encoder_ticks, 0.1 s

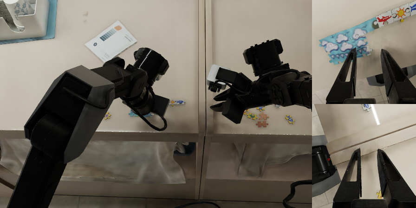R joints 23 141 -82 7 29 -43, 420 -59 55, 20 61 -77, 95 -31 0, 19. L joints -29 147 -98 30 -1 -11, 411 103 25, 20 -7 -98, -31 -95 1, 29. Camera 18 -7 862, 44 11 -89, 7 -99 -8
2310,3648,1113,2126,2380,1563,19,1716,3721,929,2395,2039,1917,29

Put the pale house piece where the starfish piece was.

2310,3648,1113,2126,2380,1563,20,1720,3720,936,2389,2037,1922,6
